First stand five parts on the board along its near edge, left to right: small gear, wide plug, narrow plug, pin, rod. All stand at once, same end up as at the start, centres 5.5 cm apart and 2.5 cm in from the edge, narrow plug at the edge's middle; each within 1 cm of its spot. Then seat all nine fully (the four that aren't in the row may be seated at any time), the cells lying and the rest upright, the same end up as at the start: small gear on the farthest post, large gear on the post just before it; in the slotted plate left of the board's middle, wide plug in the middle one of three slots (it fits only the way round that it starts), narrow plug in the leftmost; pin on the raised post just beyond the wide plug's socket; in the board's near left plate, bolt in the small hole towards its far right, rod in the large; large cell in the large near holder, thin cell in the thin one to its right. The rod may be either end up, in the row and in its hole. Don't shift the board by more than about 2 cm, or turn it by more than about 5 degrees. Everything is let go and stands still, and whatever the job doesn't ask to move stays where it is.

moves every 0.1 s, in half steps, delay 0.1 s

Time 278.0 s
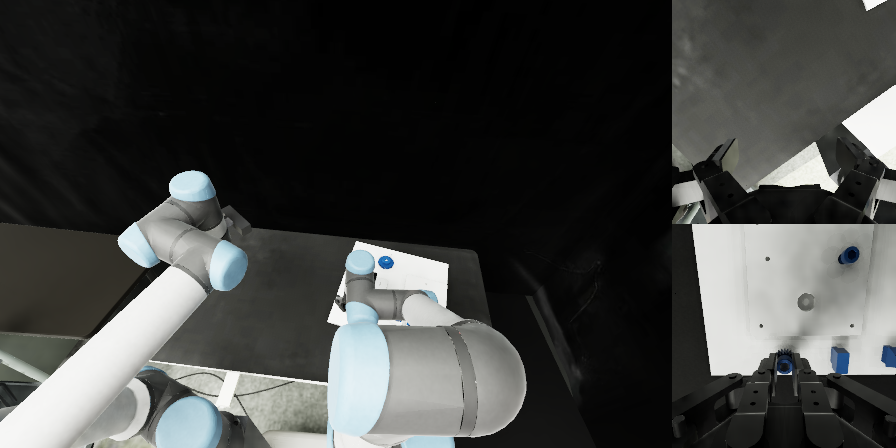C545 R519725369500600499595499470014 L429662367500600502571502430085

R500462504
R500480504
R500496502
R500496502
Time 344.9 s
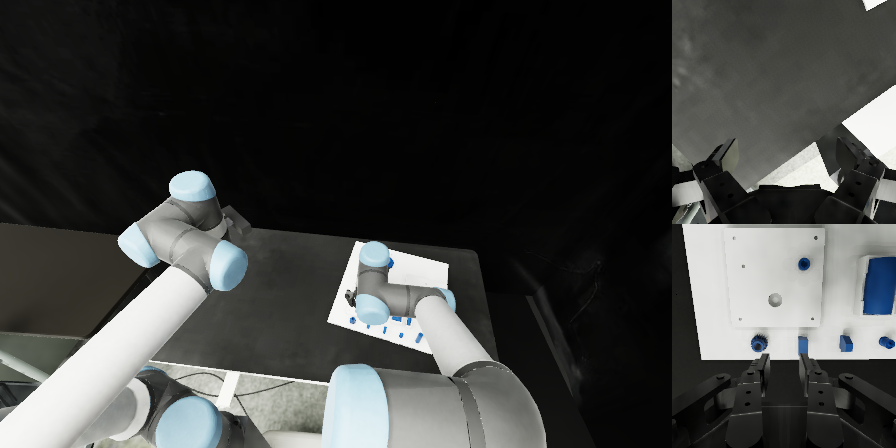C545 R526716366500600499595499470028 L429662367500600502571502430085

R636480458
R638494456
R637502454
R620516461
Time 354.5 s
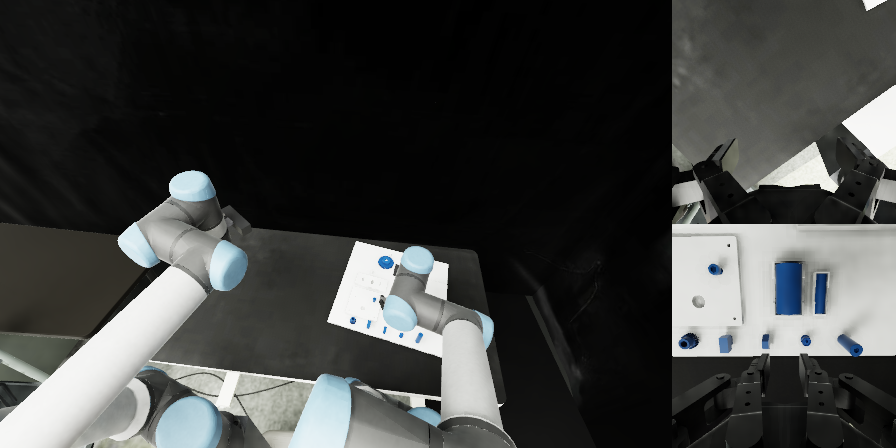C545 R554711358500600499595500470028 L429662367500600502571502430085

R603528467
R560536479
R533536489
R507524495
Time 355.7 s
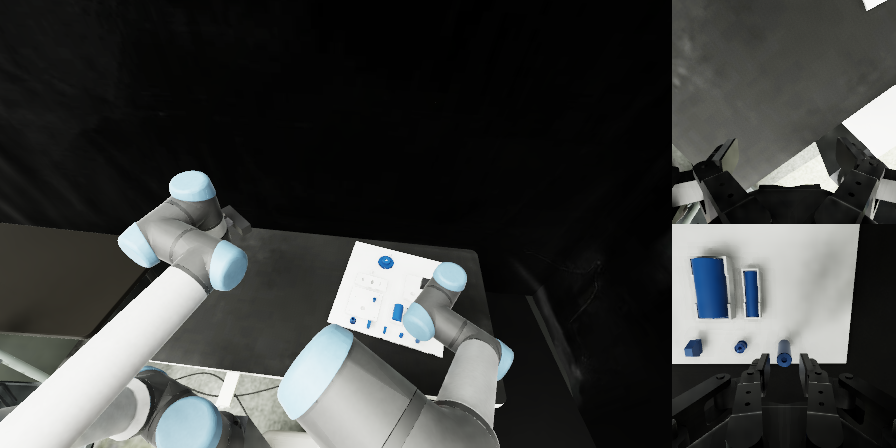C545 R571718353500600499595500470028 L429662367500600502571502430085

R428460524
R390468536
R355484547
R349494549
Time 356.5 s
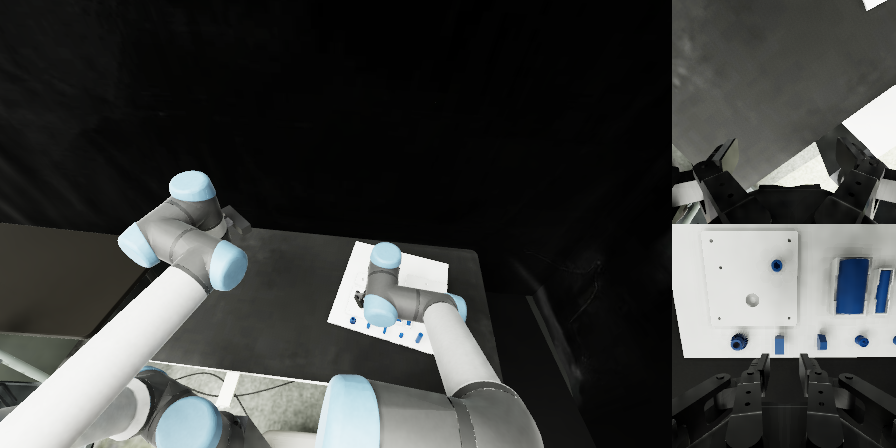C545 R530715365500600499595499470028 L429662367500600502571502430085

R436560520
R467550513
R493526505
R496512502
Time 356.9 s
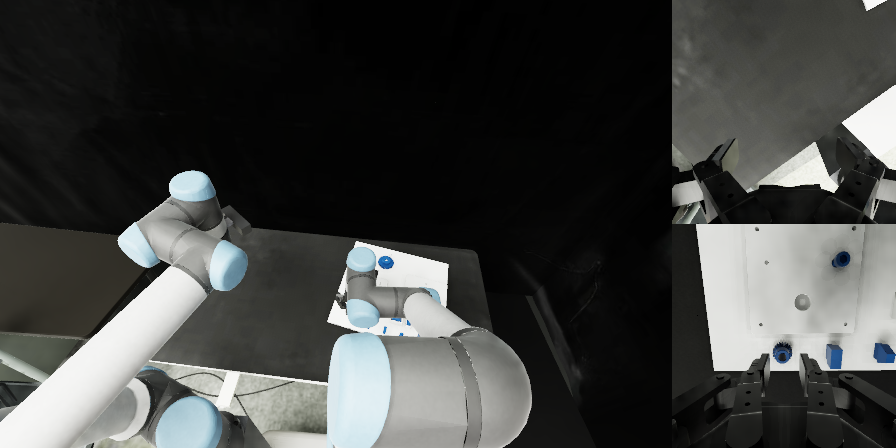C545 R519724369500600499595499470028 L429662367500600502571502430085

hold
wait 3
R498510502
R500522500
R500526500
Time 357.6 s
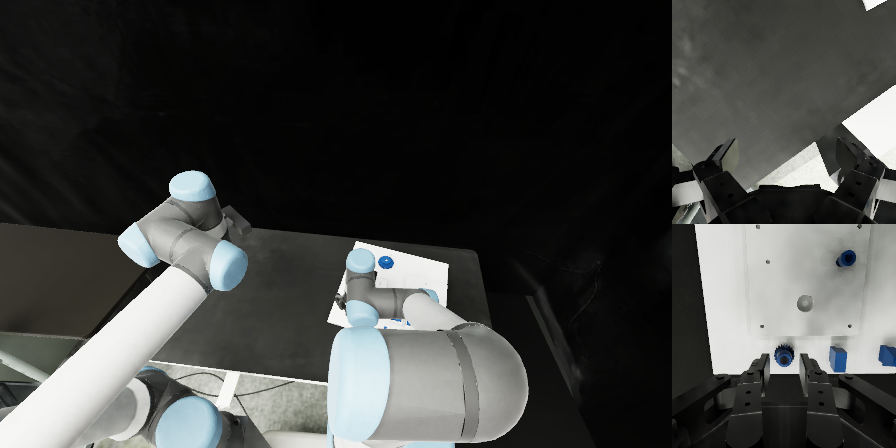C545 R519726369500600499595499470028 L429662367500600502571502430085

R500522498
R500512500
R500508498
hold
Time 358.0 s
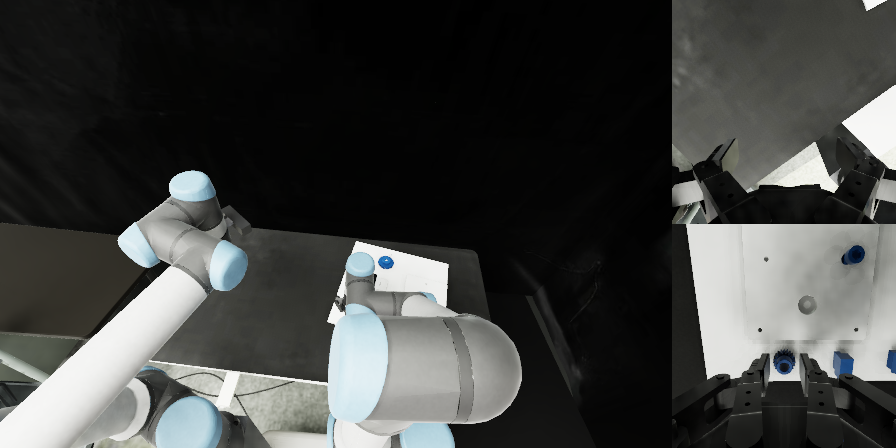C545 R519729369500600500595500470028 L429662367500600502571502430085

hold
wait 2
R500500500500500500473
R500498500500500500473
R500498500500500500475
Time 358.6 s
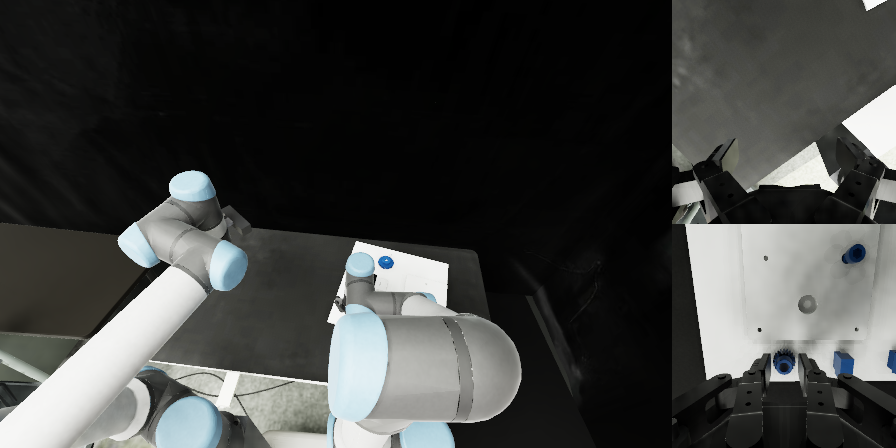C545 R519729369500600499595500470019 L429662367500600502571502430085

R500498500500500500487
R500478502500500500487
R500460502500500500487
R500444502
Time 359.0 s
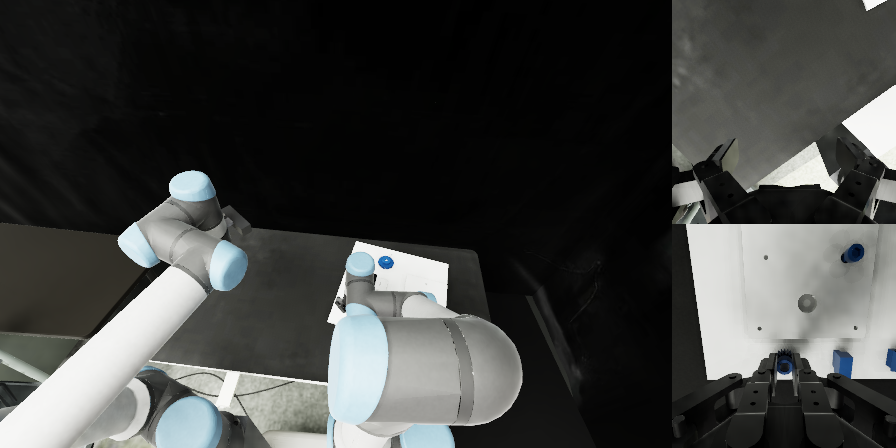C545 R519728369500600499595499470014 L429662367500600502571502430085

R500444502
R500462502
R500480504
R500496504
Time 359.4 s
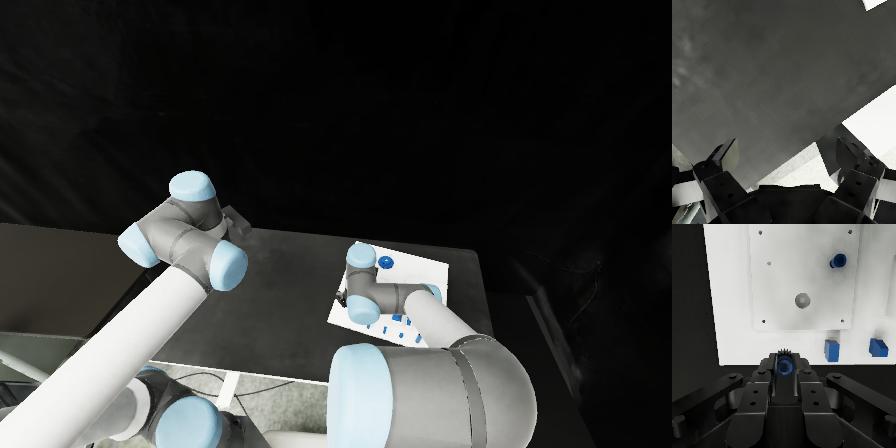C545 R519720369500600499595499470014 L429662367500600502571502430085

R500496504
R500496502
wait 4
R500514500
R498532500
R498548498
R498550498
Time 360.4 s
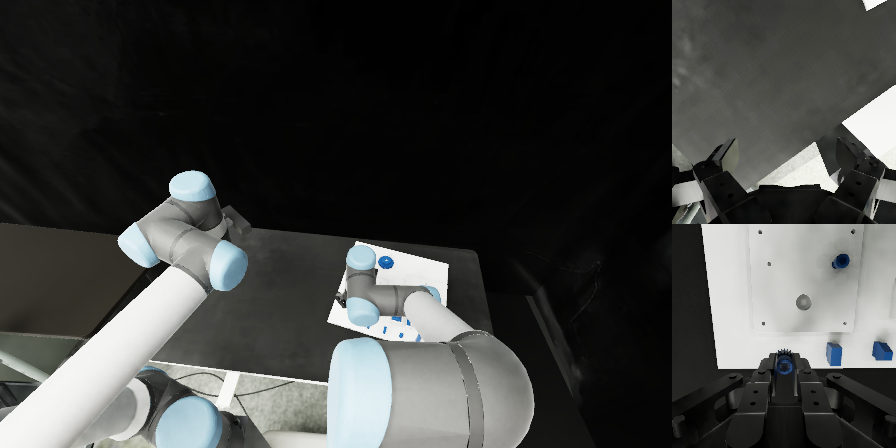C545 R519723369500600500595500470014 L429662367500600502571502430085

R500538498
R500526498
R500512498
R500508496
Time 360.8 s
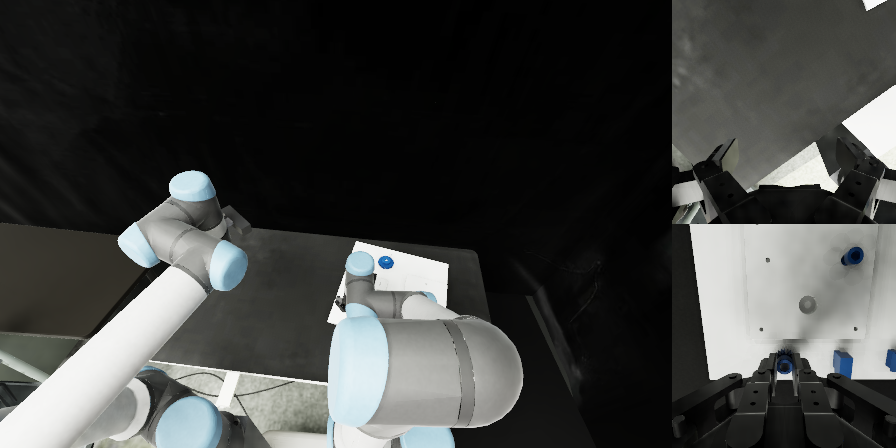C545 R519729369500600500595500470014 L429662367500600502571502430085

R500504496
R500504498
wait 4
R500502498500500500514
R500500498500500500514
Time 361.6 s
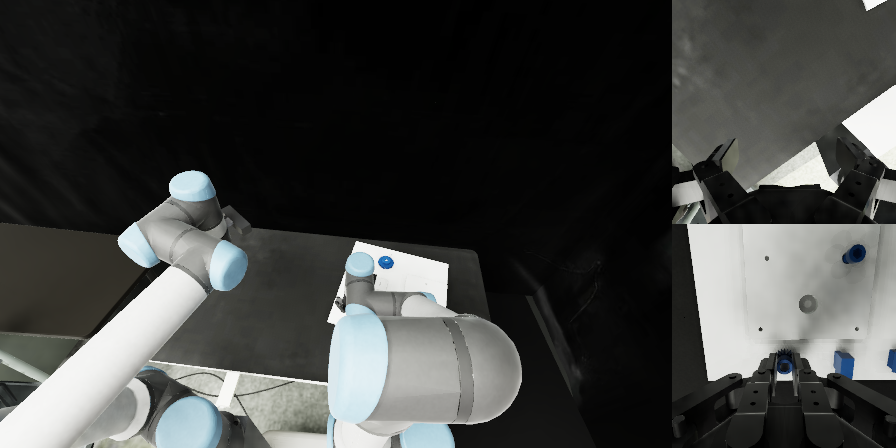C545 R519729369500600499595500470014 L429662367500600502571502430085

R500482498500500500514
R502464500500500500505
R527432492
R551414487
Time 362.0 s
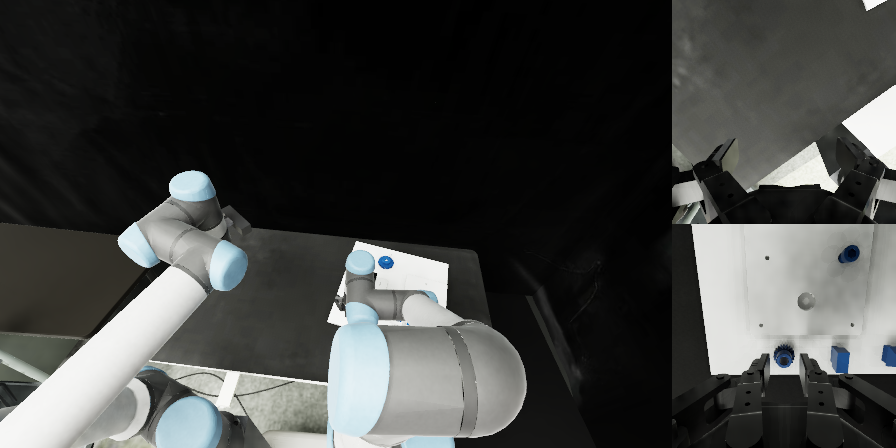C545 R519725368500600499595499470028 L429662367500600502571502430085

R593418474
R615438468
R636464462
R636478460
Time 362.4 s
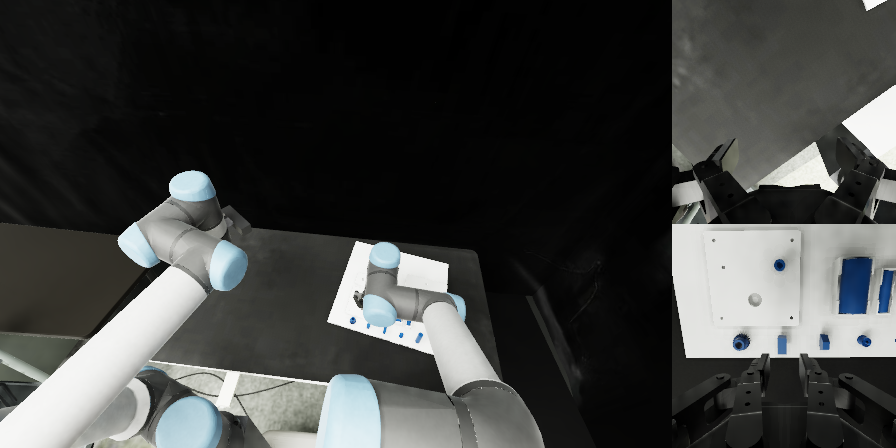C545 R535713364500600499595500470028 L429662367500600502571502430085

R638494458
R636500456
R620514461
R602526465
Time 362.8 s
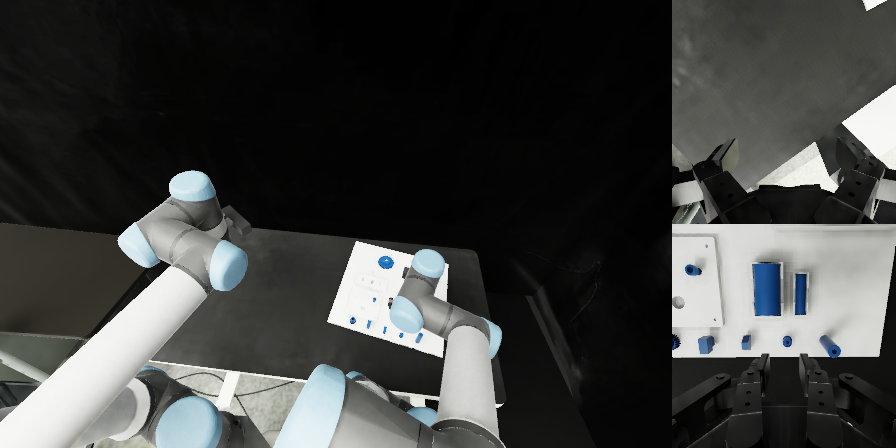C545 R557711357500600500595500470028 L429662367500600502571502430085

R560536479
R531538489
R506524497
R502510496
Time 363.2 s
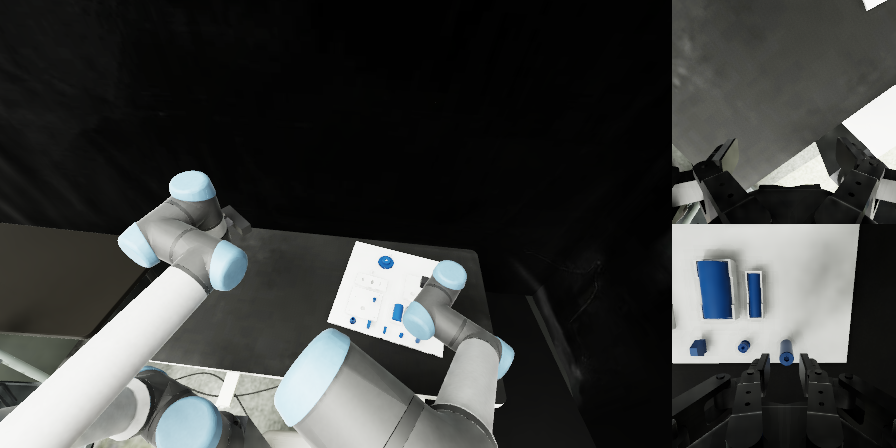C545 R571717353500600500595500470028 L429662367500600502571502430085

hold
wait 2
R488484503
R475468508
R428462524
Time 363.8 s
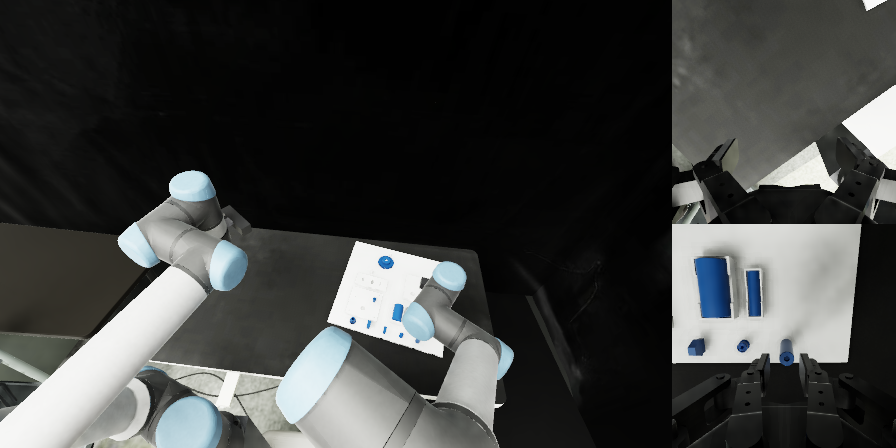C545 R570716353500600499595500470028 L429662367500600502571502430085

R390470534
R355484545
R351494547
R349510549
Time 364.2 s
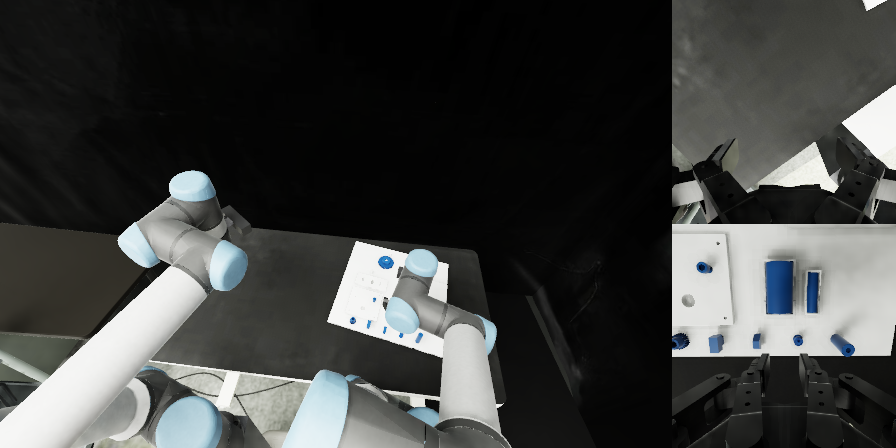C545 R550712359500600499595500470028 L429662367500600502571502430085

R349518549
R370542543
R390558536
R438562523
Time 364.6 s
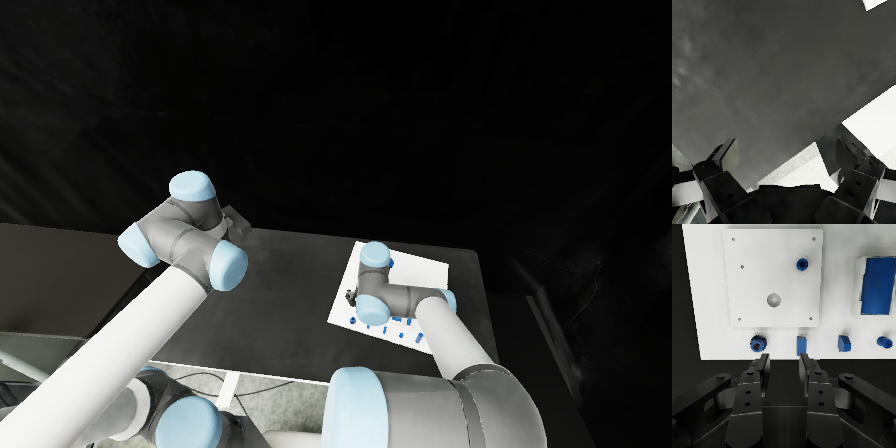C545 R525717367500600499595499470028 L429662367500600502571502430085

R469552513
R494528503
R496512500
hold
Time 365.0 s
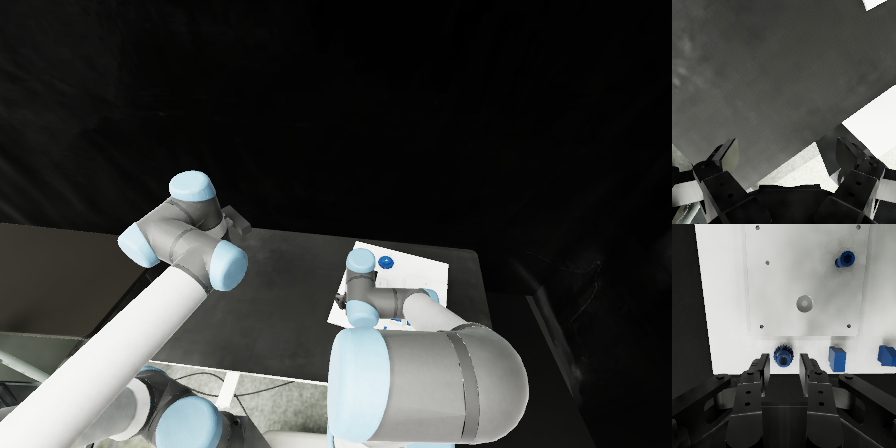C545 R519725369500600500595499470028 L429662367500600502571502430085

hold
R498512500
R498522500
R498526500
R498522498
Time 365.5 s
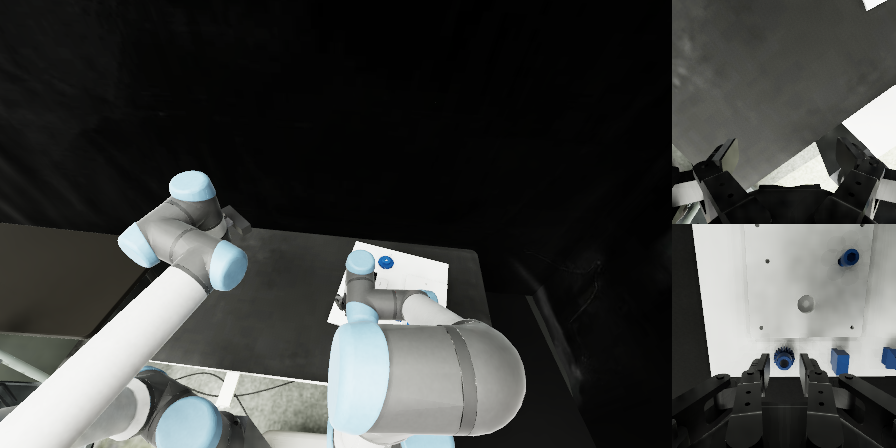C545 R519727369500600500595500470028 L429662367500600502571502430085

R498514498
R500508498
hold
hold
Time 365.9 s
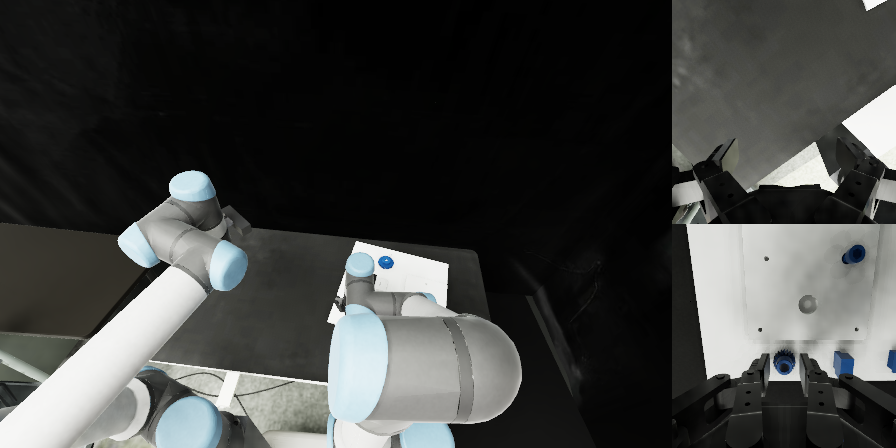C545 R519729369500600500595500470028 L429662367500600502571502430085

R498500500500500500473
R498498500500500500473
R498498500500500500474
R500500500500500500487
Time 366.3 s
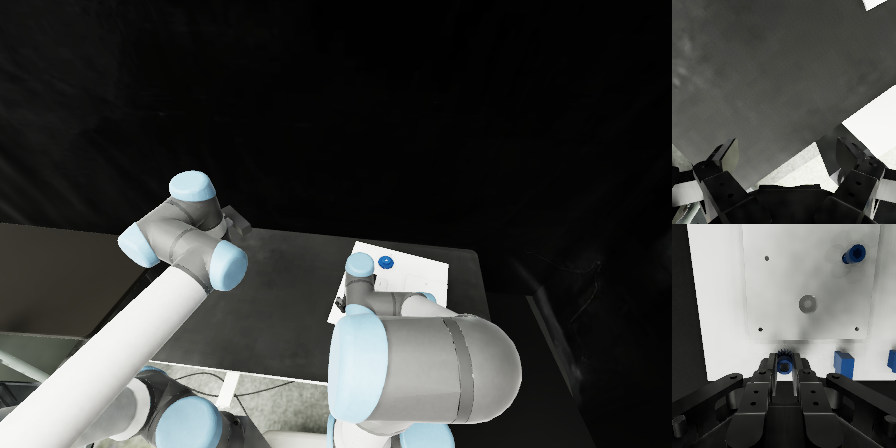C545 R519729369500600500595499470013 L429662367500600502571502430085

R500480500500500500487
R500462500500500500487
R500446502
R500444504
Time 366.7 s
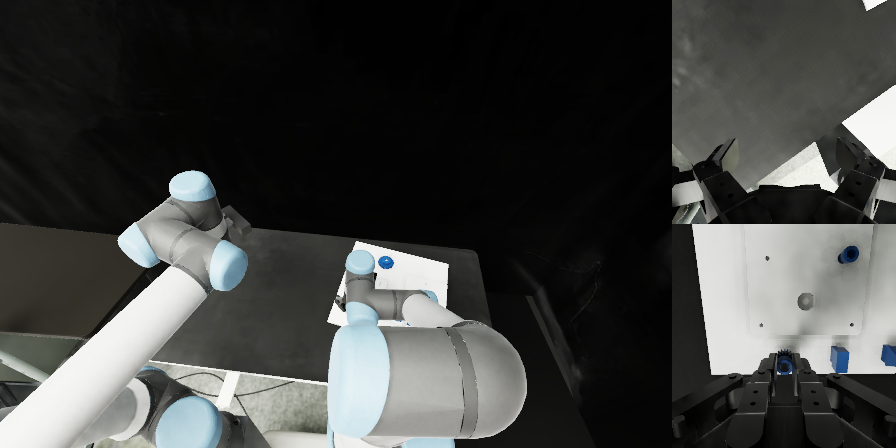C545 R519725368500600499595499470014 L429662367500600502571502430085

R500462504
R500480504
R500496502
R500496502
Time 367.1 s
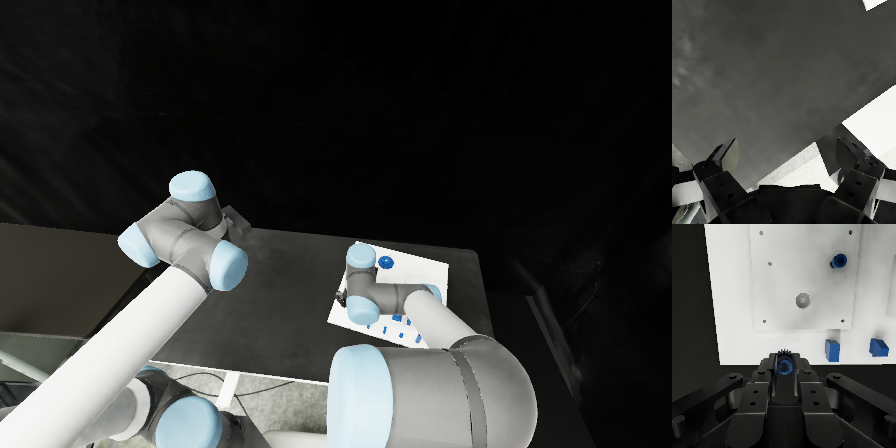C545 R519720369500600499595499470014 L429662367500600502571502430085

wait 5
R500516502
R500532500
R500548500
R500550498
R500540498
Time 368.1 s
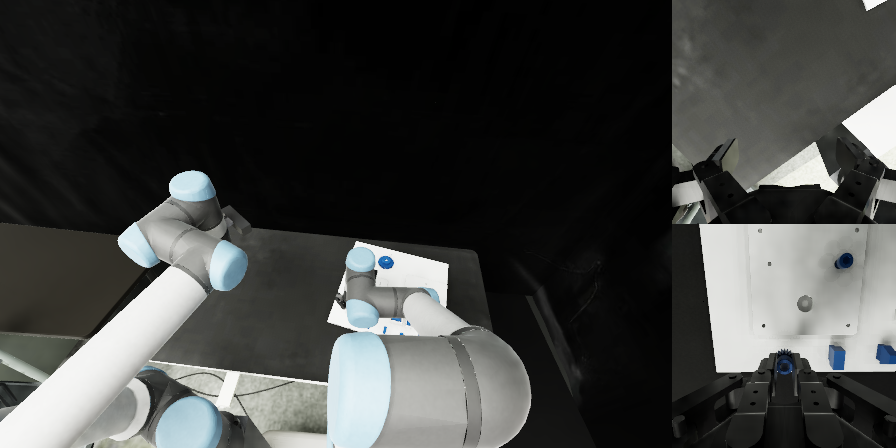C545 R519725369500600500595500470014 L429662367500600502571502430085

R500528496
R500514496
R500508496
R500504496
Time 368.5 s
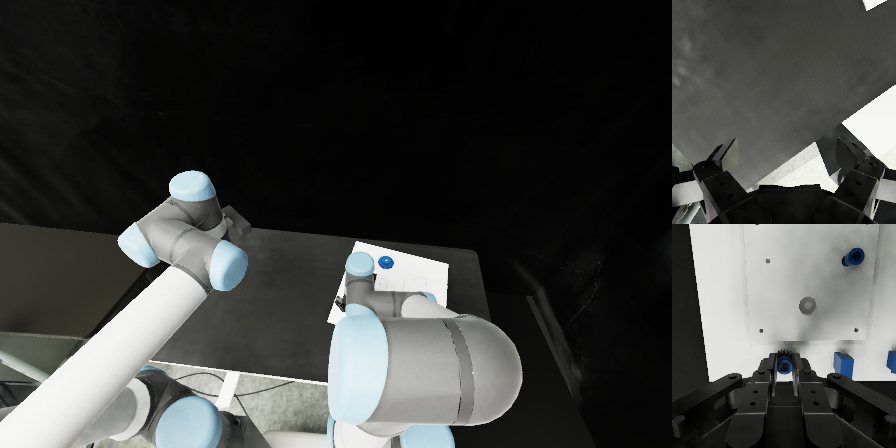C545 R519729369500600500595500470014 L429662367500600502571502430085

R500504496
R500504496
R500504496
R500504498
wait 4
R500502498500500500514
R500500498500500500514
R500482498500500500514
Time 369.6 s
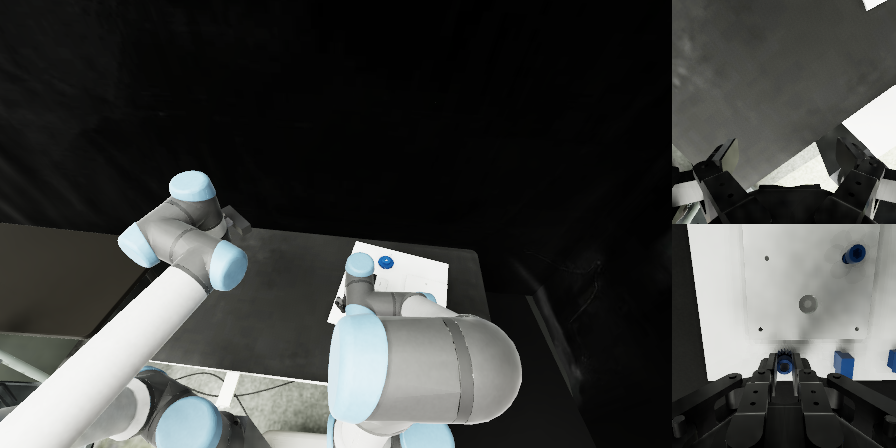C545 R519729369500600500595500470014 L429662367500600502571502430085

R500464500500500500505
R527432494
R551414487
R595418474
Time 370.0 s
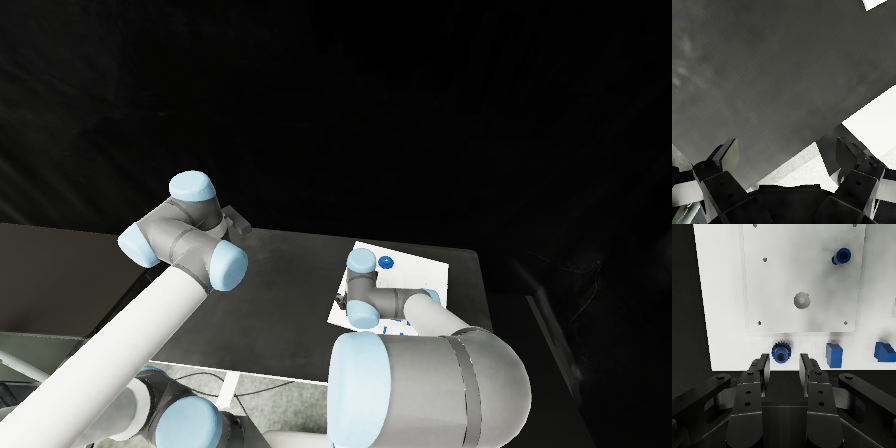C545 R521722368500600499595499470028 L429662367500600502571502430085

R615438468
R634464462
R636476460
R638492458
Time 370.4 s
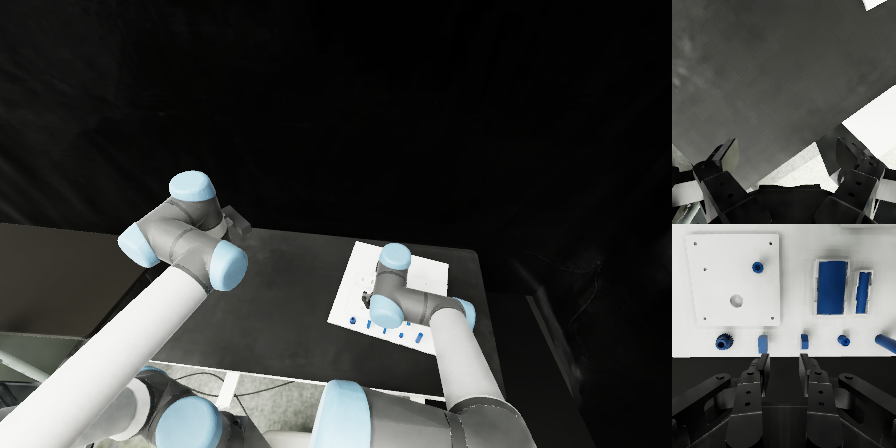C545 R542712362500600500595500470028 L429662367500600502571502430085

R638500458
R620516463
R601526467
R560534479
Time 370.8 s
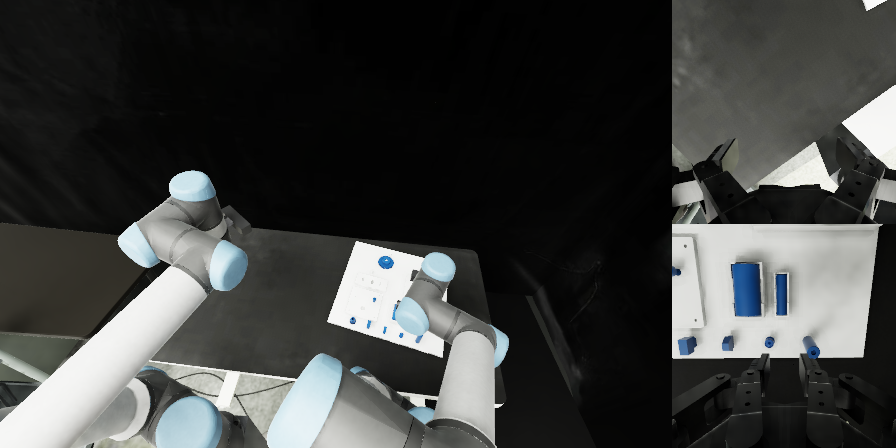C545 R565713355500600500595500470028 L429662367500600502571502430085

R531536489
R506524497
R502512498
hold
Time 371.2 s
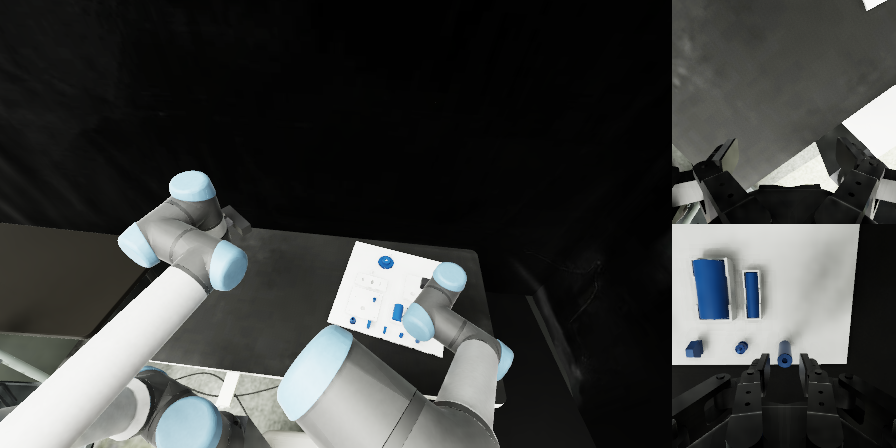C545 R571718353500600500595500470028 L429662367500600502571502430085

hold
R486484503
R473468506
R428462522
R390468534
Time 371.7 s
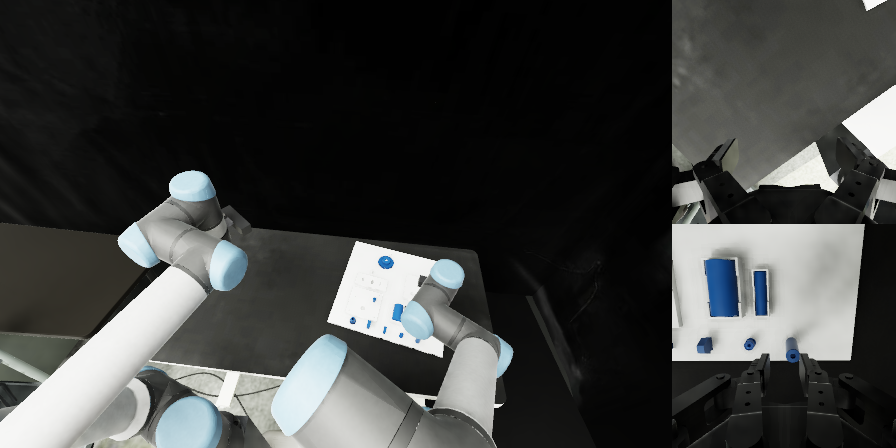C545 R568715354500600500595500470028 L429662367500600502571502430085

R357482547
R351492549
R349510549
R349518549
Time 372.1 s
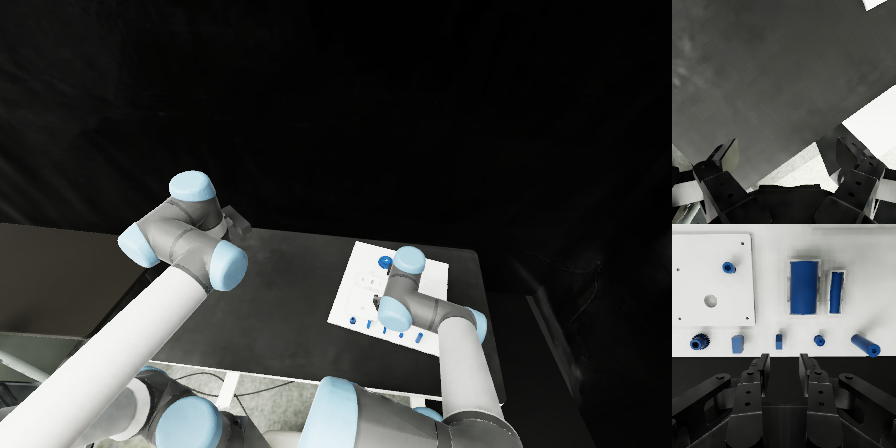C545 R543712361500600500595500470028 L429662367500600502571502430085

R372540543
R390556536
R438560521
R469552511
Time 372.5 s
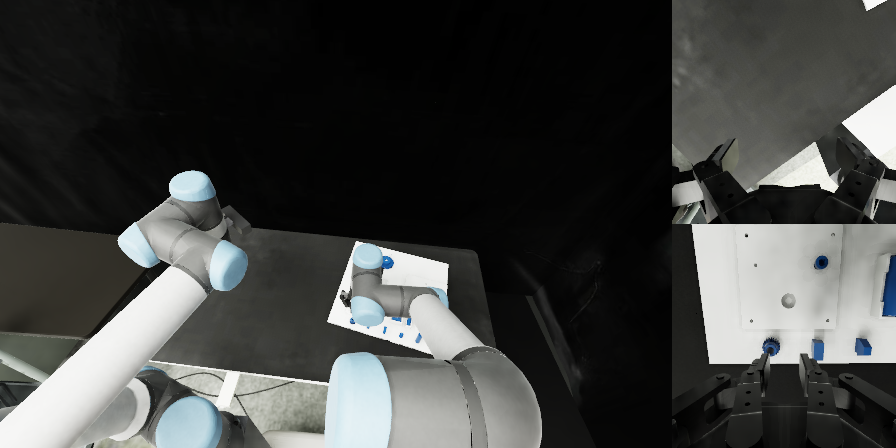C545 R521720368500600500595500470028 L429662367500600502571502430085

R496528504
R498512502
hold
hold
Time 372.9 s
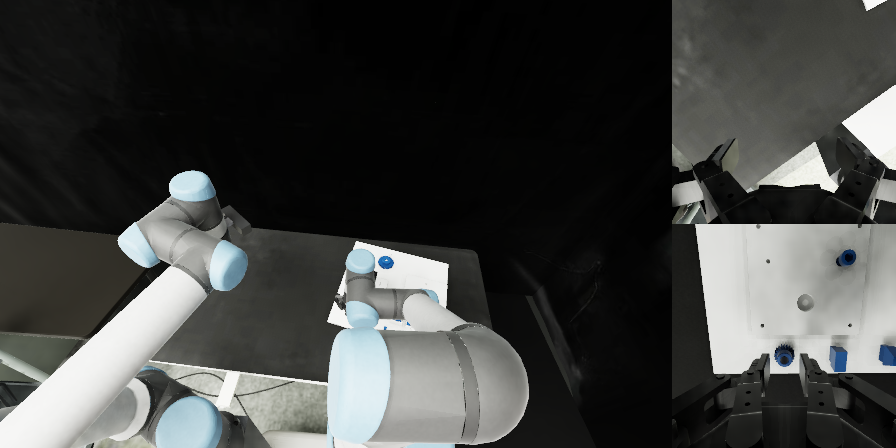C545 R519725369500600500595500470028 L429662367500600502571502430085

R500510500
R500520500
R500526500
R500522500
R500514498
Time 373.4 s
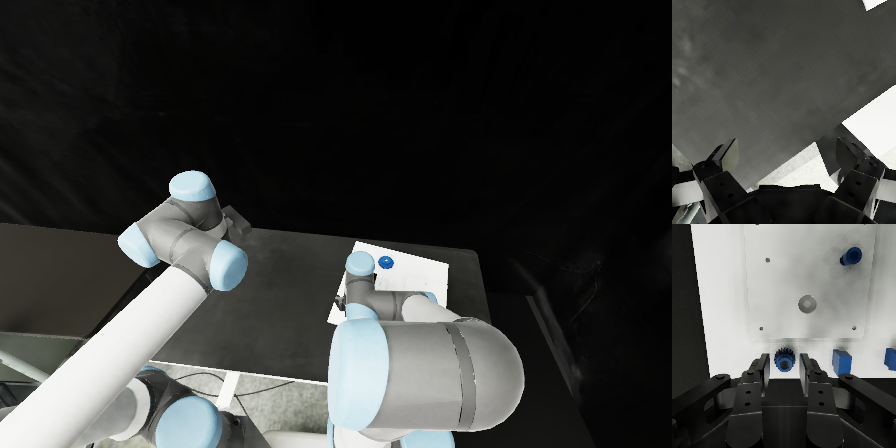C545 R519728369500600500595500470028 L429662367500600502571502430085

R500506498
hold
hold
R500500498498500500473
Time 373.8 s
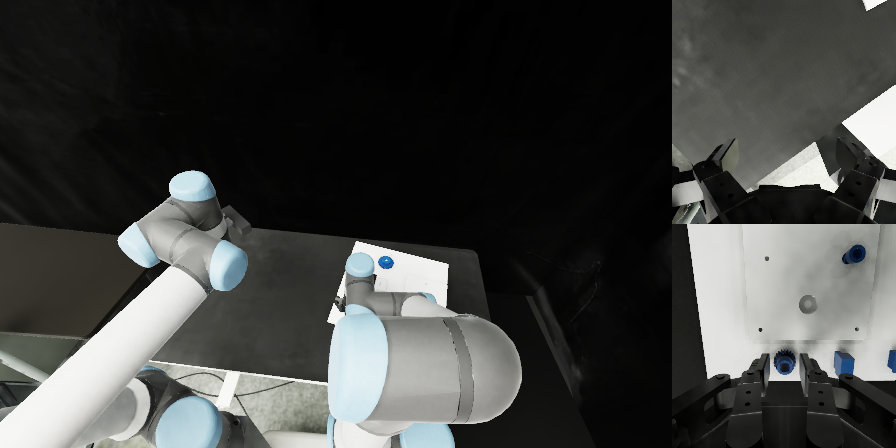C545 R519729369500600500595500470028 L429662367500600502571502430085

R500500498498500500473
R500498500500500500475
R500500500500500500487
R500480500500500500487
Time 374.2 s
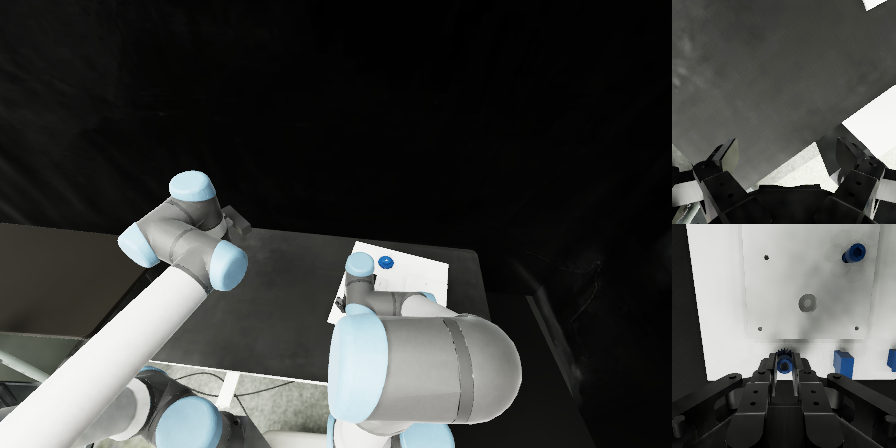C545 R519729369500600499595499470014 L429662367500600502571502430085

R500462500500500500487
R500446502
R500444502
R500462502
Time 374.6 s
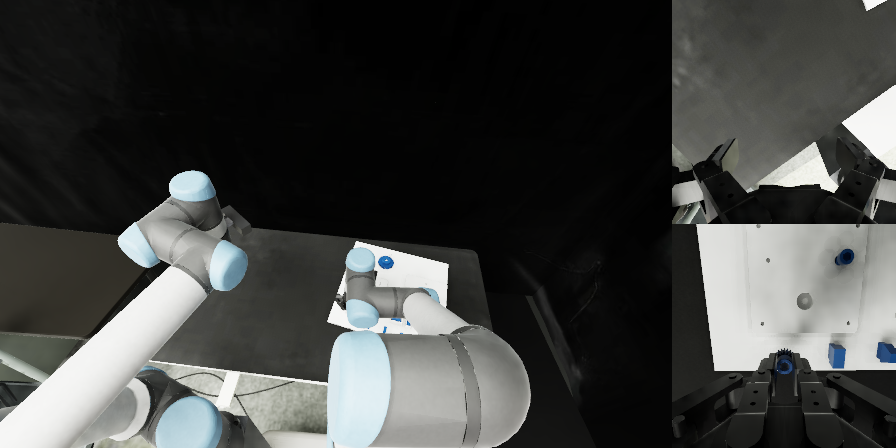C545 R519723369500600499595499470014 L429662367500600502571502430085

R500482502
hold
hold
R500514502
R500532502
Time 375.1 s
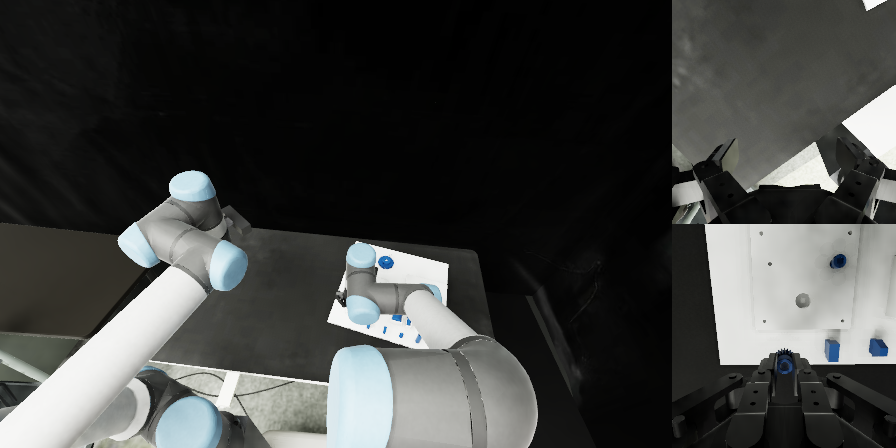C545 R519720369500600499595499470014 L429662367500600502571502430085

R500546500
R500550498
R500538498
R500526498
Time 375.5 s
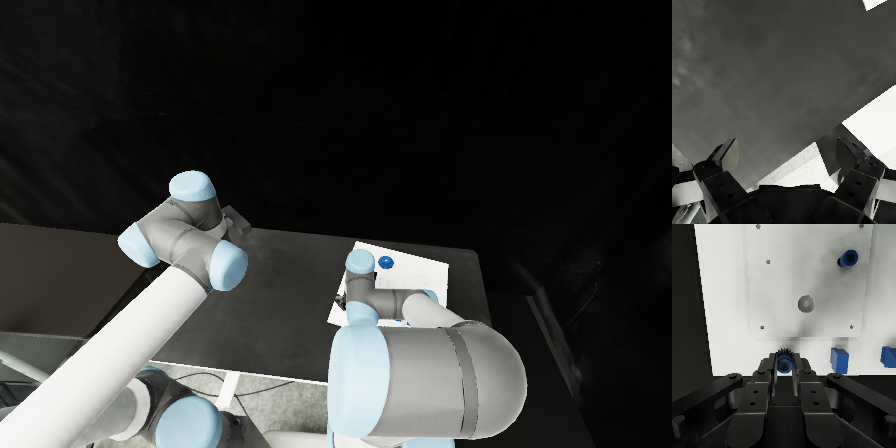C545 R519727369500600500595500470014 L429662367500600502571502430085

R500510498
R500506498
hold
hold
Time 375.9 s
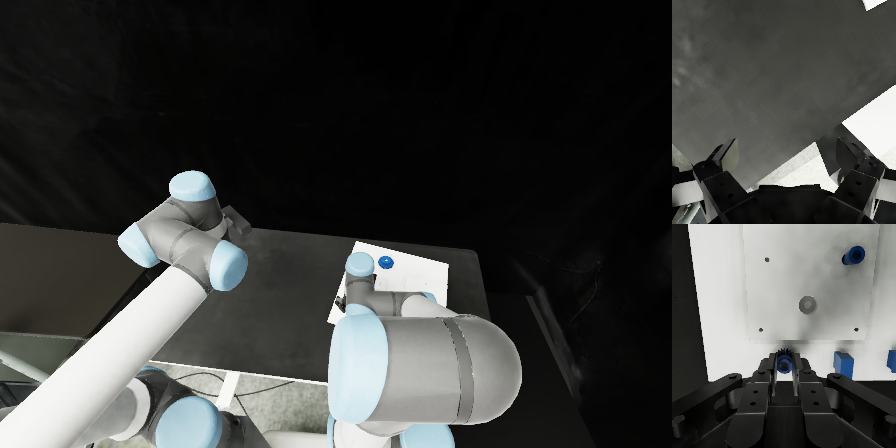C545 R519729369500600500595500470014 L429662367500600502571502430085

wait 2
R500500498500500500514
R500500500500500500514
R500482498500500500514
R502464500500500500505
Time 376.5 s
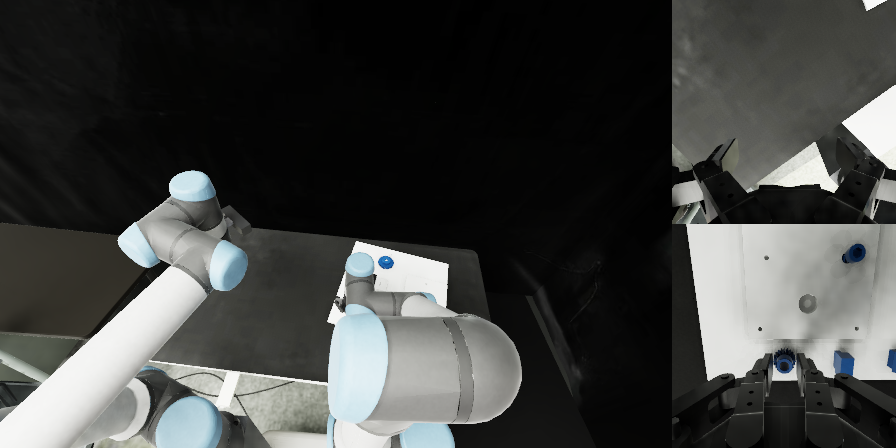C545 R519729369500600499595499470025 L429662367500600502571502430085

R527430492
R551414489
R593418476
R615438470
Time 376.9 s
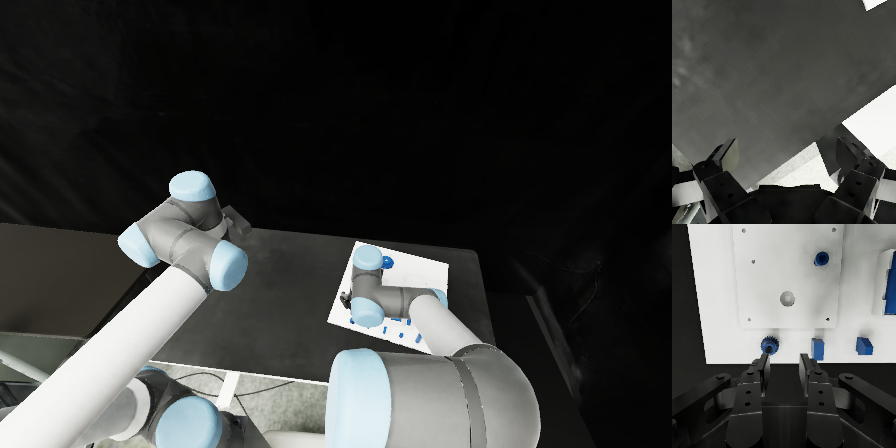C545 R524718366500600499595499470028 L429662367500600502571502430085

R636462462
R636474460
R638490458
R636498458
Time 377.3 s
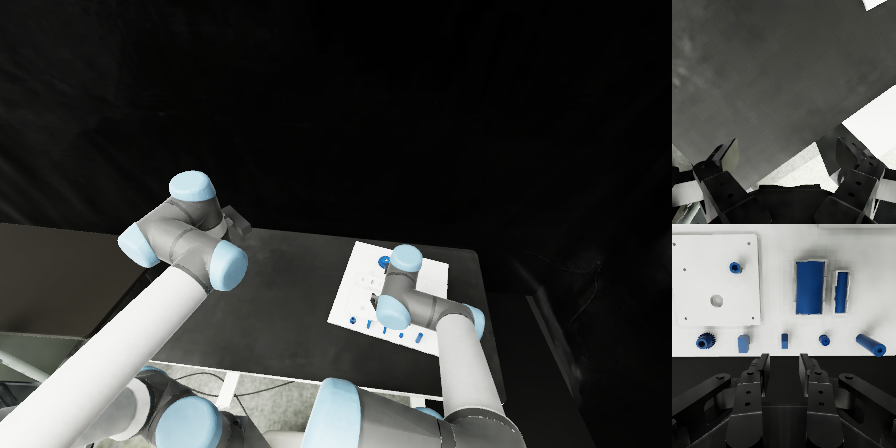C545 R548711360500600499595500470028 L429662367500600502571502430085

R620514463
R603526467
R562534479
R533534489
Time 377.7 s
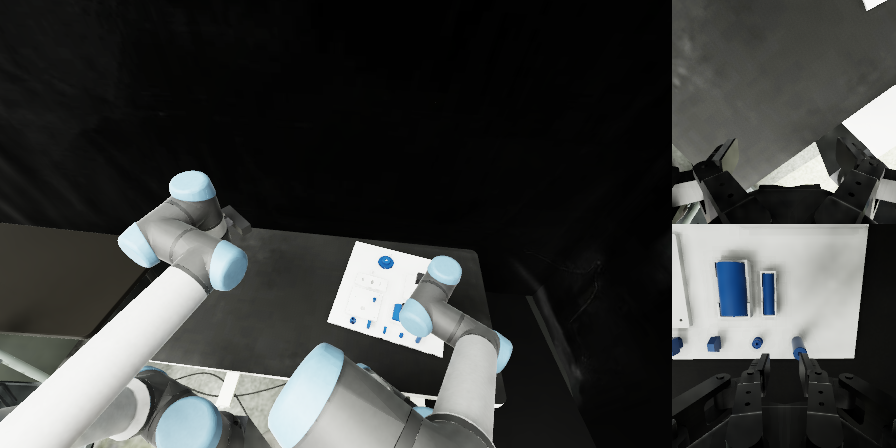C545 R569714354500600500595500470028 L429662367500600502571502430085

R506522499
R504510498
hold
hold
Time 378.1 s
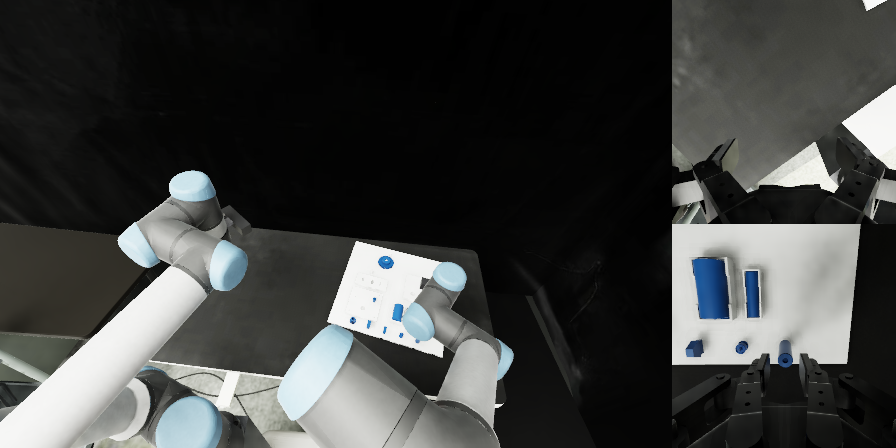C545 R571718353500600500595500470028 L429662367500600502571502430085

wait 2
R488482503
R475466508
R428462524
R390470536
R355484547
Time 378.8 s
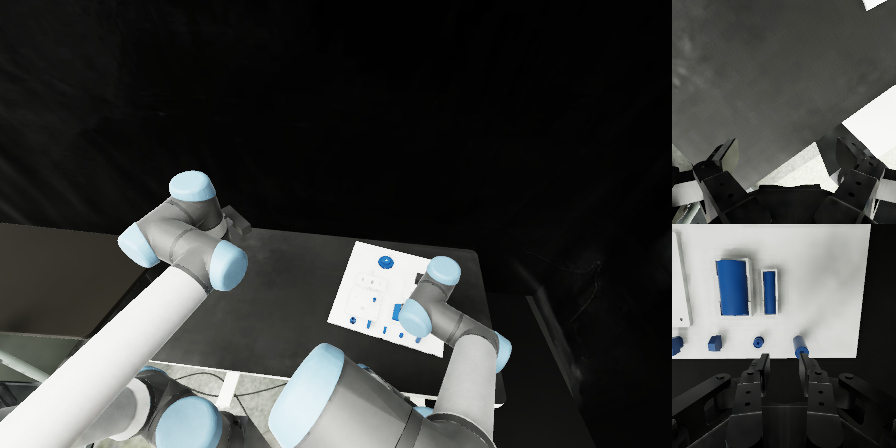C545 R563713355500600499595500470028 L429662367500600502571502430085

R351492549
R349508549
R349516549
R370540543
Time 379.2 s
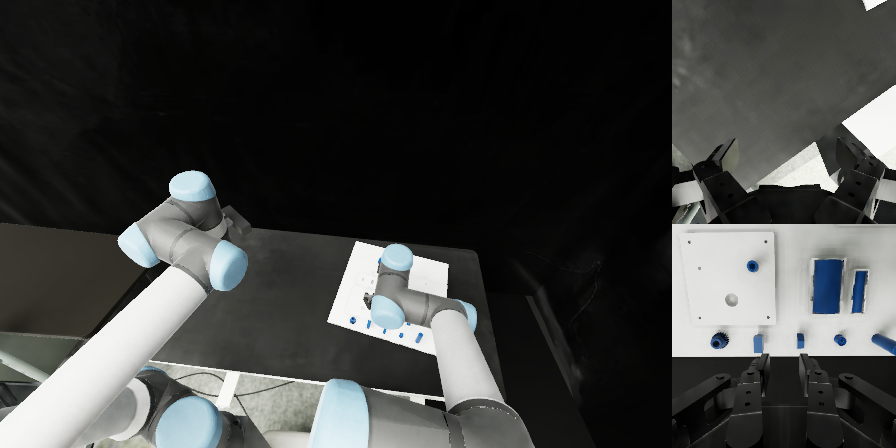C545 R536713363500600499595499470028 L429662367500600502571502430085

R390558538
R438562523
R469550513
R494526503
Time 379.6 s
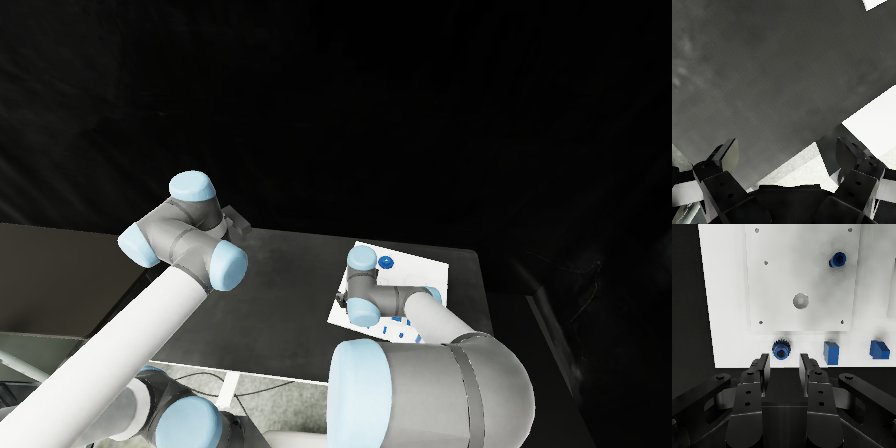C545 R519723369501600499595499470028 L429662367500600502571502430085

R496512502
hold
hold
R498512502
R498522502
